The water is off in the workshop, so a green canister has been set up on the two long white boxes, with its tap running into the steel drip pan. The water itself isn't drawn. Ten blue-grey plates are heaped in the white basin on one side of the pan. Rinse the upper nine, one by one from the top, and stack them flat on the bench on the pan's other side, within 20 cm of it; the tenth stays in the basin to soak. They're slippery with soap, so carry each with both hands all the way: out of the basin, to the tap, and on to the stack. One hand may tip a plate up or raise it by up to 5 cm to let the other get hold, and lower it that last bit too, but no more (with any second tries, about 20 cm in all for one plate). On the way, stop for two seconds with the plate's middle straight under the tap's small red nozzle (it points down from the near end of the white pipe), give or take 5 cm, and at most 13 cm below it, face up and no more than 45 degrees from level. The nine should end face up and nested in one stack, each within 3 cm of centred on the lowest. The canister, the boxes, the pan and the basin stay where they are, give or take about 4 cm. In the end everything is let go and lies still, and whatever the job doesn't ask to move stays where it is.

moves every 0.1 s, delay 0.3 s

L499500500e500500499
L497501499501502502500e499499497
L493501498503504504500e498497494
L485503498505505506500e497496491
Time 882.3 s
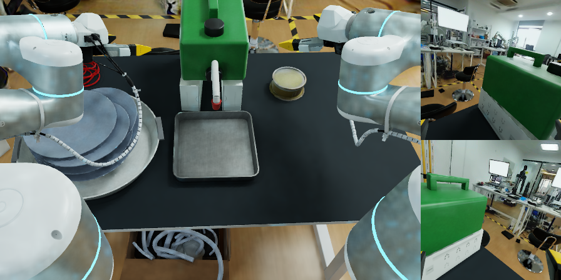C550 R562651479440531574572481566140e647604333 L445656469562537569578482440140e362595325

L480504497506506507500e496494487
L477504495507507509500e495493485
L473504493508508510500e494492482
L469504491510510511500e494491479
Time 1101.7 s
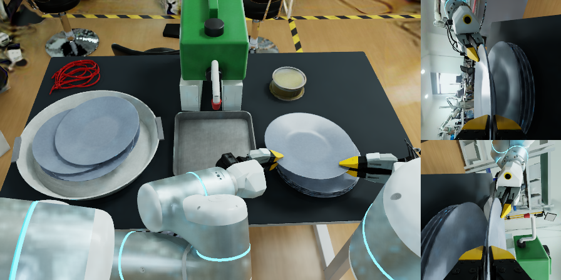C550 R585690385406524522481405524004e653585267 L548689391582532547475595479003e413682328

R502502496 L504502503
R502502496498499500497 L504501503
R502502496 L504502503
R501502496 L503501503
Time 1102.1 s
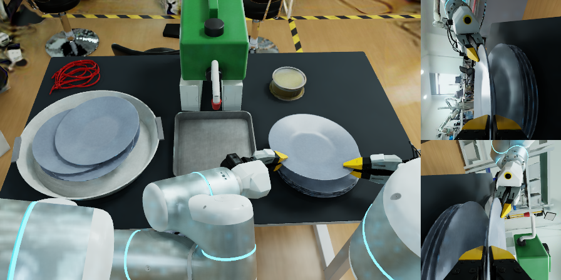C550 R588691384406524522481405524004e653584267 L550689390582533547475594479003e415682329

R501502496 L503501503500499501497
R501502496 L503501503
R501502496 L503501504
R500502496 L503501504
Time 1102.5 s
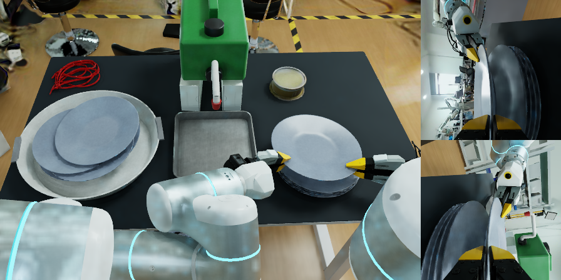C550 R590691384406525522481405525004e653584268 L552690390582533546475594478003e418683330

R501502496 L503501503
R500501496 L502501503500499501497
R500502496 L502501503
R500502496 L502501504
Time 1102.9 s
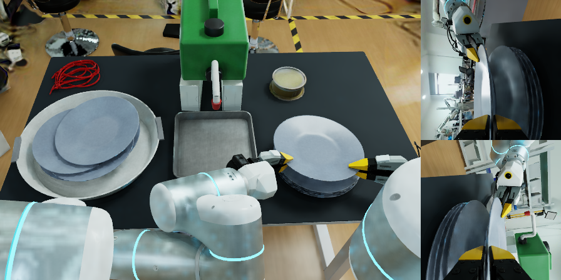C550 R591691384406525522481405525004e653584268 L554690390582533546475594478003e419684330

R500502496 L502502504
R498501496 L501501504
R497501496 L499501504
R496501496 L498501504
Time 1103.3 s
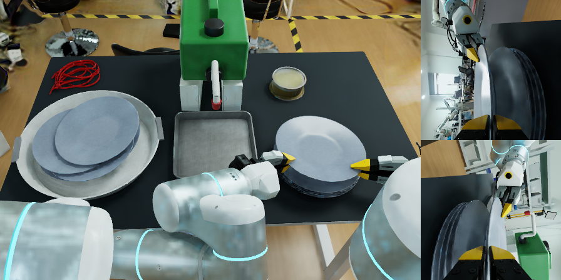C550 R593692384406525522481405525004e653584268 L555690390582533546475594477003e421684331

R496501496 L498501504
R496501496 L498501504
R496501497 L498501504
R497500497 L498500504
R497500498 L499500504
R497500498 L499500504
R497500498 L498500504
R497500498 L498500504
R497500498 L498500504
R497500498 L498500504
R497500498 L498500504
R497500498 L498499503
R497500499 L499499503
R498500499 L499499503
R498500499 L499499502
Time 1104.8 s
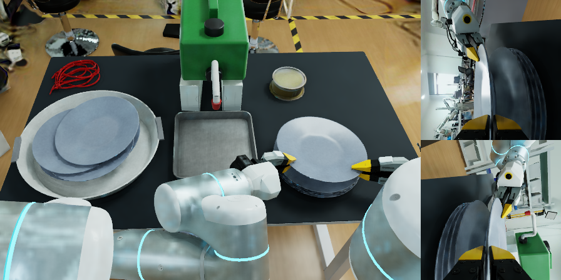C550 R593692383406525522481405526004e653584268 L556691390582534546474594477003e422684331

R498500499 L499500502
R498500499 L499500502
L499500502
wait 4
R499502499497498493521 L500502501496501507521
R498504499495496485521 L500504501491501515521
R500500502495496481515 L505491501492503516515
R497499503496496482500 L507486501494504516500
R495499501496495483500 L504491500493504517500
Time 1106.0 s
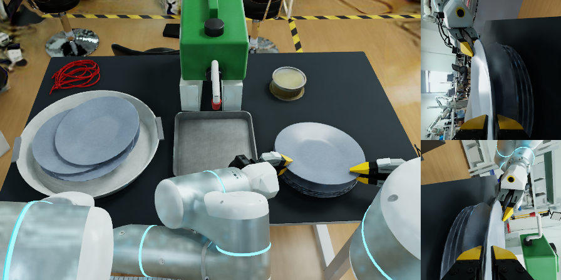C550 R593694382407532519474408528016e652580269 L554695390578543545467590471014e425682337

R496499500495495482500 L503491501493503516500
R498498500496496485500 L496490500496502511500
R497497500497496489500 L491492498498502508500
R499499500497497490500 L487499492497502507500
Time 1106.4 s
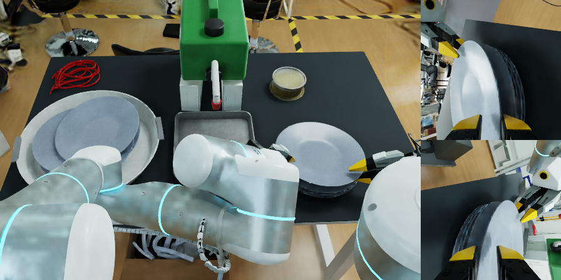C550 R594696382419557511449421532024e649566275 L554695389566567535446574460023e438670358

R501499501498498491500 L490497493497501505500
R502497499499499495500 L490496494499501502500
R504497496499500497500 L489496493500500499500
R508496495 L486499491501500499500
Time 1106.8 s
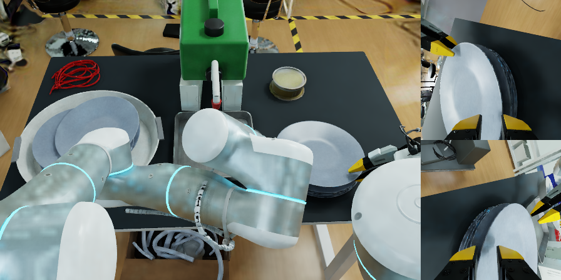C550 R594696381429571504434432533024e646555281 L550692388559575530438566457023e443664365

R509496495500500498500 L486500489
R510496495500500497500 L486501488500501499500
R506496498 L491501492
R506495497 L493504493500501497500
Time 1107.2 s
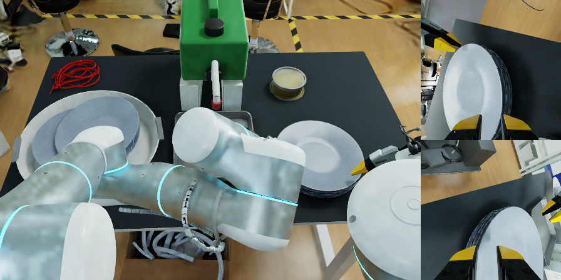C550 R596695378433574502431436534024e644551282 L546690387559574532438567458023e440663365

R508494495501501501500 L493503496501500496500
R512492493 L490506494501500496500
R511494496 L494506494
R502494503502502504500 L490507494501500496500
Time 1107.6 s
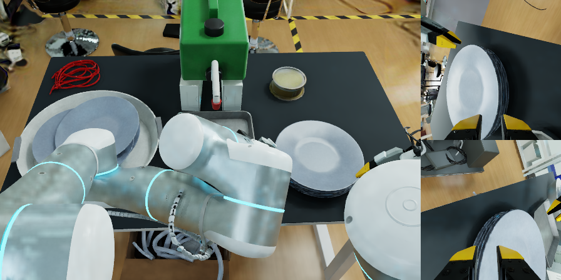C550 R598694376434575501429437533024e642548280 L542688387562571534441570460023e435664363

R492493506503503509500 L488503496503500492500
R488492507503503511500 L482508493503500492500
R491492508503503509500 L483509493502500493500
R492492509504503509500 L483510493501499493500
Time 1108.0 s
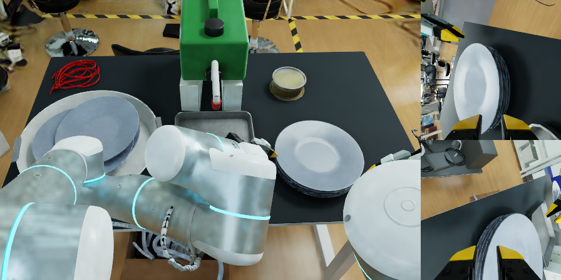C550 R599693373431572503432434533024e642548276 L540687387567564537447577464023e427666358

R490493509504503510500 L482508495502499492500
R489493509504504510500 L481510494502499492500
R491493508503503509500 L481512494500498493500
R492494507503503507500 L481511495499498495500
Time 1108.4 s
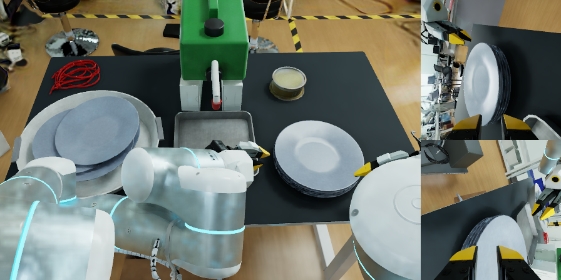C550 R593690374422562507443424532024e644555272 L535686387574552542456585471023e412670346

R493496508503503506500 L481509496499499497500
R493496508502503506500 L481507496500499497500
R491495507502502506500 L482505497500499497500
R492495508503502506500 L481507497499499497500e473490472
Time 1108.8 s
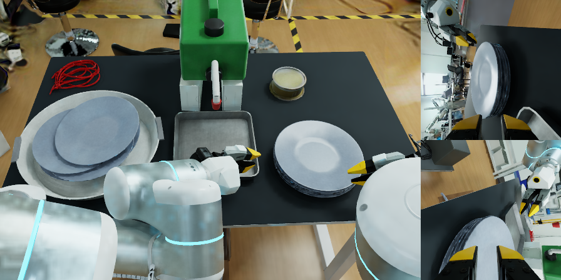C550 R589689376415552511453417531024e647562269 L529686387578543544465590474023e400672330

R492495508503502506500 L481506498500499497500e473488472
R493496506502502506500 L483508497
R493496507502502503500 L484509496
R491497508 L485504497498500499500
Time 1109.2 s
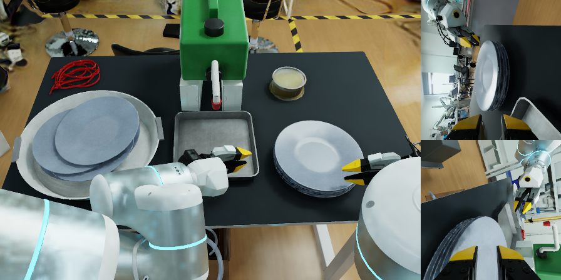C550 R585689377412545514461413530024e648567267 L524685388581538546470593477023e390669321

R487496508e502502504 L483502498
R485495508501500502500 L481504499
R485496508 L482503498
R485497509501501501500 L483503498
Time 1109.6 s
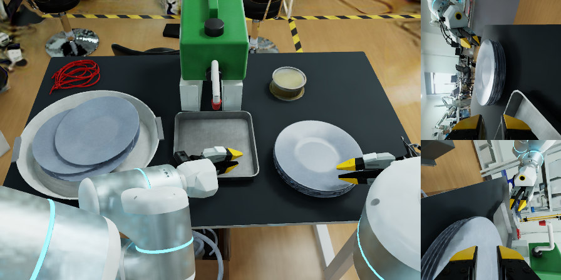C550 R581688378410541516464411529024e649570267 L518686388581537546471593477023e383665314

R484496508 L483503498
R484495507501501502500 L483503498
R490496506 L488504498e486483489
R490497507502501501500 L488503498499500500500e486482489
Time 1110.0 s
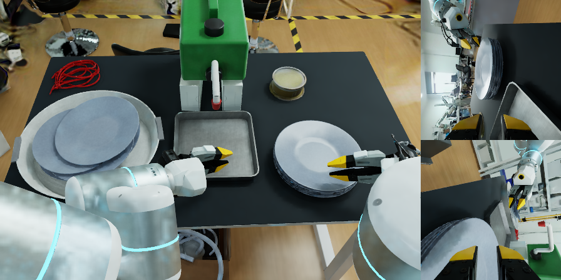C550 R576688380410540517466411529024e650572268 L512686388581537546471593477023e376659309

R489498508 L487507496
R484496507 L482508497
R484496507502500500500 L482505499499500499500
R484496508 L482503499
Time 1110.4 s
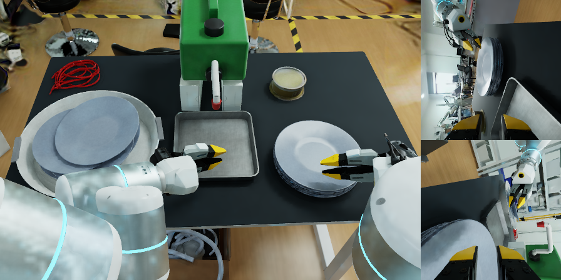C550 R571688381410539518467410528024e651574268 L507684388581536546471593478023e371652305

R484497508 L479505499
R484497508502501501500 L481503499
R485497508 L482503499
R484496507502501501500 L482503499
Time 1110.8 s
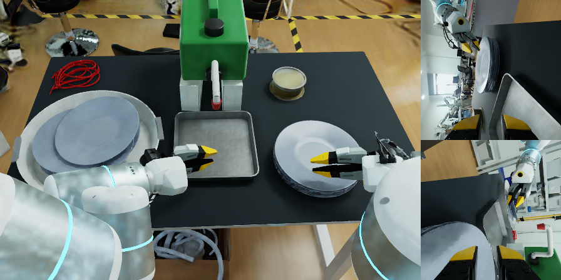C550 R565688383410539519467410527024e652577270 L502685389582535545472594478023e366645299

R486496507 L482503499
R484496507502501500500 L482503499499500499500
R484497507503501500500 L482502499e492480474
R483496507 L479504500
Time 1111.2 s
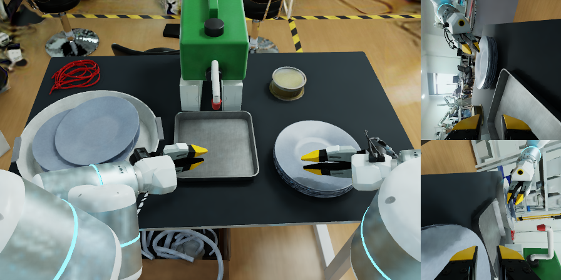C550 R559688385410538520467409525024e653581271 L496685389582535545472594478023e362638293

R485496507502501501500 L476515497
R485497508 L478511498
R484497507502501501500 L481505500499499500500
R485497507503501501500 L481503500
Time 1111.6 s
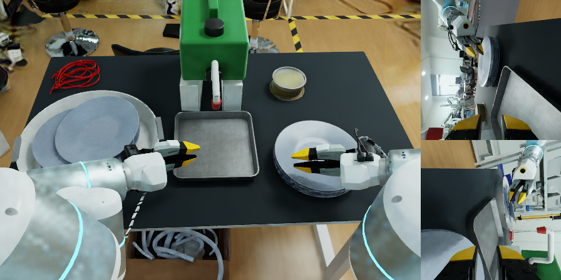C550 R553687386410538522467408523024e654585272 L491683389583533544473594480023e360631285

R485496507503501501500 L479504500499499499500
R485497507 L479504501
R484497507503501501500 L478505501
R485497507503501501500 L479504501500499500500
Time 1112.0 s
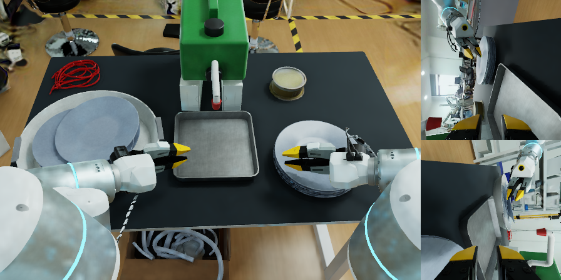C550 R548687388410537524468408521024e655591274 L485683389584533544473594480023e358625279

R485496506502501501500 L480503500
R485497506502501501500 L479504501
R484497506503501501500 L480503501
R485498506503501501500 L481503501499499499500e503491479
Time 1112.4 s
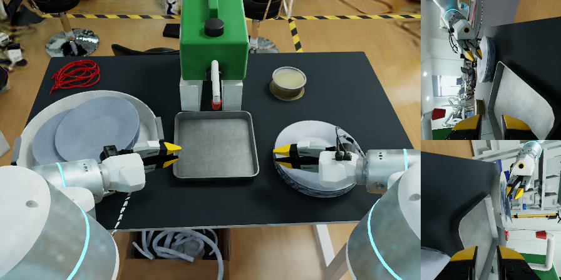C550 R542687390410535527469407519024e655597276 L479683389584532543474595481023e358619272

R485498506502501501500 L480503500e504492478
R485498506502501501500 L476506501
R484497506503501501500 L477505501499499500500
R485498506503501501500 L480503501
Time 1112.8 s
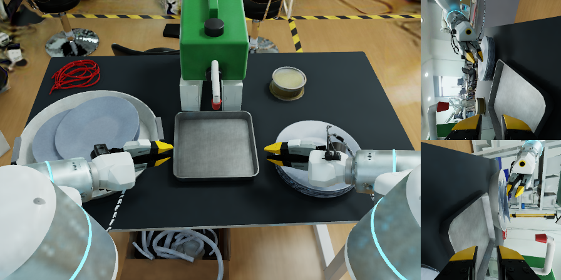C550 R536687392410534529470406516024e656604279 L474682390585531543475595481023e358615267

R485498506502501501500 L479504501
R486498506502501501500 L480503501499499499500
R485498505503501501500 L480503500
R485498505503501501500 L479503501
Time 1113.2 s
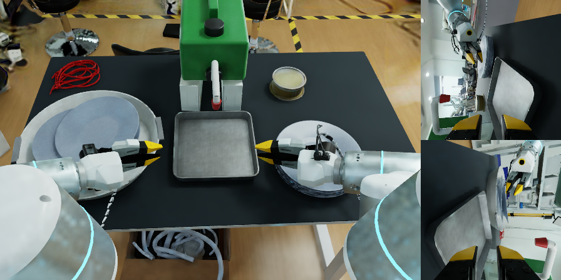C550 R530687394411532531470405513024e655612281 L467682390585530543475595482023e359611262

R485498506502501502500 L479503501500499500500
R485498507502501501500 L480502501
R486499506503502501500 L479503501499499499500
R486499506503501501500 L480503500
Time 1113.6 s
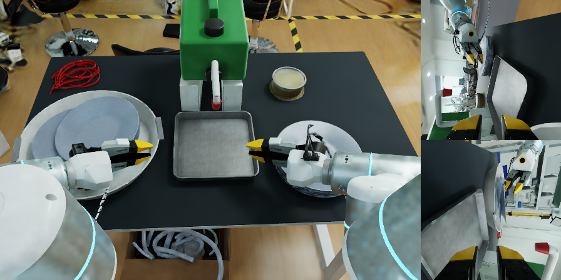C550 R525686395410530533472405509024e654620284 L461682391586529542476595482023e360607259

R487501506502501501500e494520510 L480503501
R488501508502502500500 L480503501500499499500
R486500506502502501500 L480502500e503497490
R486499505 L479504500
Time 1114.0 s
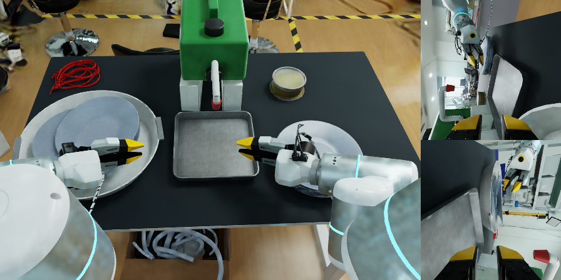C550 R518686397410527535473404506024e652629287 L455682391586528542477596482023e361604256

R488501507502501500500 L479503501
R487500508 L480503501499499499500
R486500507502501500500 L480502501
R486500506502501500500 L479503501
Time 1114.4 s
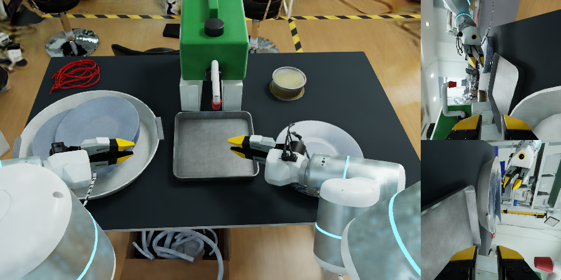C550 R513685398411526537473404503024e649636291 L450681391587527542478596484023e361603253

R487501506502502500500 L480503500500499500500
R487501507502502500500 L480503500
R486501507502501500500 L480503501499499499500
R487501507 L480503501
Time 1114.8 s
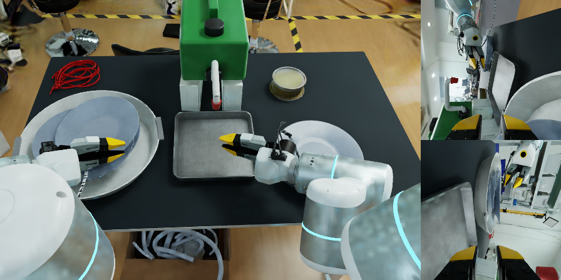C550 R507685400411525539473404501024e646643295 L444681392587526542479596484023e362600252

R487501507502501499500 L480503501
R487500507 L480503500500500499500
R486500506501501499500 L480503500
R487500507501502499500 L479504501
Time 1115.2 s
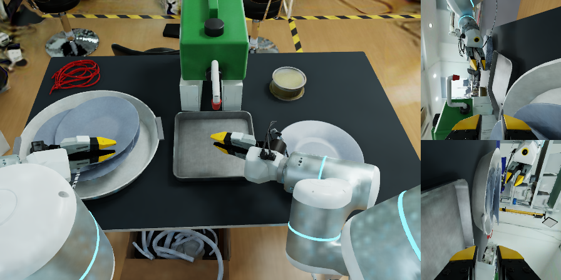C550 R501685402412524541473404498024e642650300 L438681392587525541479597484023e362599252

R485500506501501499500 L480503501
R486501506501501499500 L481503501
R487501507502501499500 L480503501
R486501506 L480503500500499499500
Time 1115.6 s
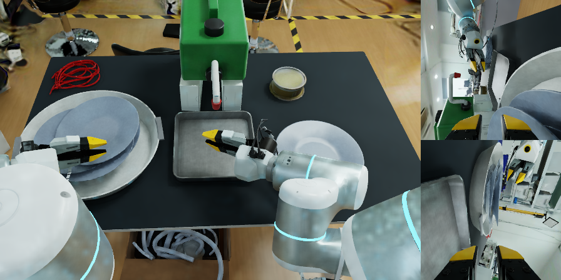C550 R496685403413525542471404497024e638655305 L433681393588524541480597485023e362598252

R487501507501502499500 L481503500
R487501507 L480504501e499495503
R484500506500501499500 L481503501e499494504
R487501507500501498500e486507523 L482504500
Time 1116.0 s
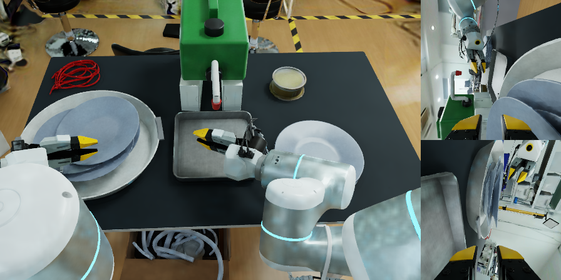C550 R490685405414525544470405495024e632660311 L426681393588524541480597486023e362597252

R485499507 L483504500499500499500
R485499507501501499500 L482504500
R486501507 L481504501
R486501506500501499500 L481503501
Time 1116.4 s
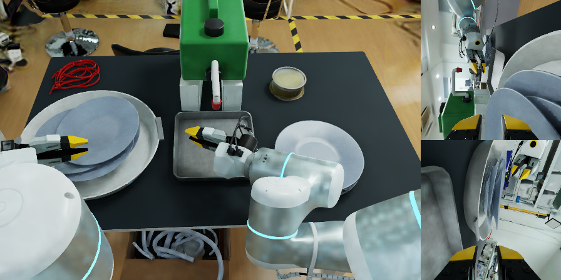C550 R484685407415526545468405494024e626664319 L420681394588523541481597486023e362595253

R487501507 L482502501
R486500506500501499500 L481503501
R487502507 L482503501500500499500
R485501506500501499500 L482503501
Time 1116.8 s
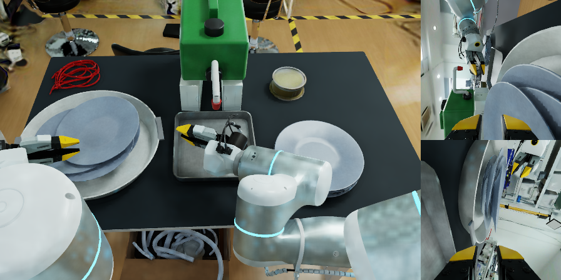C550 R478685408415527546467406493024e620667325 L414682394588523541481597486023e361595254

R487502507 L481504502
R486500507 L482503501
R487501508500501499500 L482503501
R487501507 L483503501
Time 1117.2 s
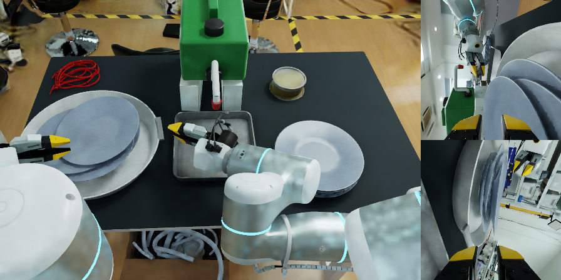C550 R473685410416528547465407493024e614670331 L408682394589522540482597486023e361595255

R487501506 L483503501
R490502506 L485502500
R491501506 L486502500
R492501506 L487502500
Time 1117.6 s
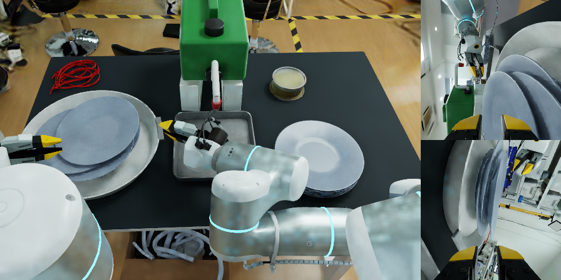C550 R467685411417528547464407492024e608671336 L402683395589522540482597486023e361595256

R493501506 L488502501
R494502505 L489502501
R494502505 L491502500
R495502505 L492502500
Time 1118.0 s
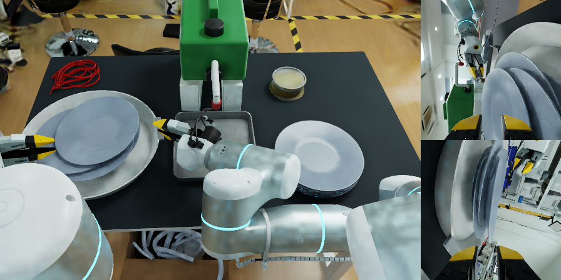C550 R463685413417528547464407492024e604672339 L398683395589522540482597486023e360595257

R496501505 L492502499
R497501504 L493501499
R497501504 L493501500
R497502504 L494501500
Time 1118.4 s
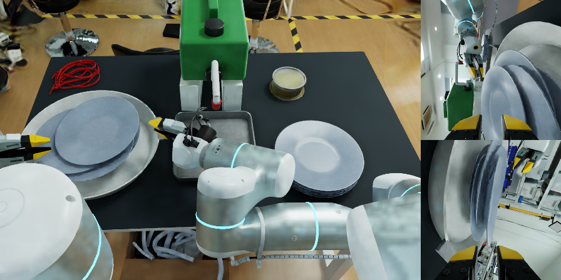C550 R460685413417528547464407492024e601673340 L395683396589522540482597486023e360595258

R497502504 L494502500
R497502504 L494502499
R498501504 L494502499
R498501505 L495501499
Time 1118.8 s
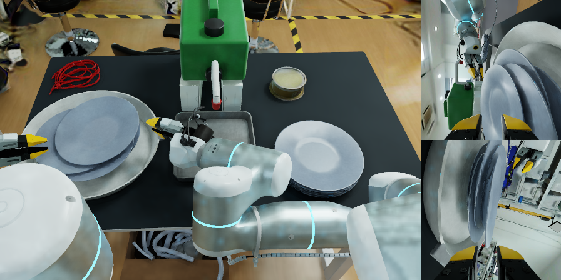C550 R458685414417528547464407492024e600673341 L393683396589522540482597486023e360595259

R498501504 L495501500
R499501504 L496501500
R498501504 L495502500
R498502504 L495502499
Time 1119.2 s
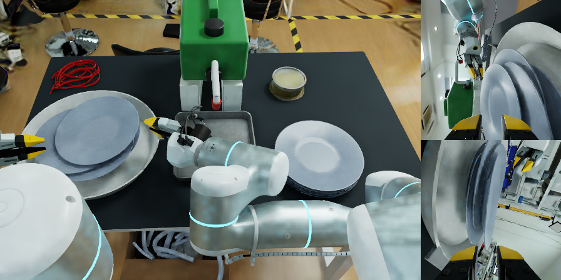C550 R457685414417528547464407492024e598673342 L392683396589522540482597486023e360595259

R497501504 L495502499
R499502504 L496501499
R500501504 L498501499
R501502503
